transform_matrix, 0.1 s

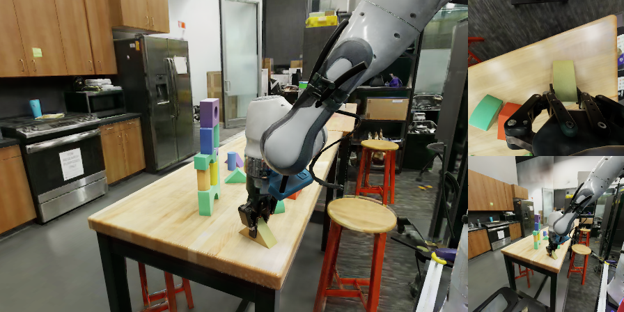R 446 51 23, 5 0 -100, 9 100 0, 37. Camera 88 580 424, 61 -74 -30, -77 -63 -1
matrix: -0.995 0.086 0.047 0.446 0.086 0.996 -0.002 0.051 -0.047 0.002 -0.999 0.023; gripper: 0.037

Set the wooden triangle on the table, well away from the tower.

matrix: -0.995 0.084 0.048 0.446 0.084 0.996 -0.002 0.051 -0.048 0.002 -0.999 0.024; gripper: 0.068
